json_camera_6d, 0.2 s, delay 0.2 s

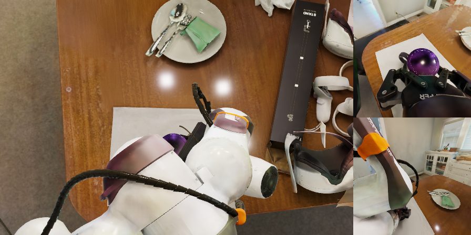R -11 91 1368, -62 -13 78, 51 -82 27, 87. Camera 1390, 0 -31 -95
{"arm": {"position": [-0.011, 0.091, 1.368], "rotation": [-0.598, -0.563, -0.570, 0.513, -0.816, 0.267], "gripper": 0.087}}

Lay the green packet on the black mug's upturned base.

{"arm": {"position": [-0.010, 0.091, 1.367], "rotation": [-0.603, -0.565, -0.562, 0.516, -0.814, 0.265], "gripper": 0.087}}
